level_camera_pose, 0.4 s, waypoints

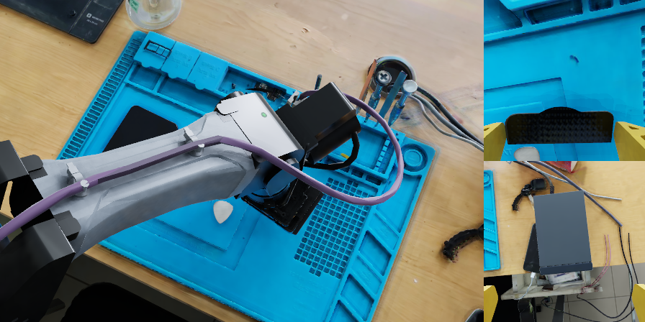R 302 472 -46, 23 88 42, 86 1 -50, 93. L 14 746 243, 3 98 17, 81 8 -58, 73. Camera 783, -2 94 35, 100 2 0
R575618239523588542586501450093 L504686311503598517581508442073

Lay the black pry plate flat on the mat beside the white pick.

L507686303515597519576500435070
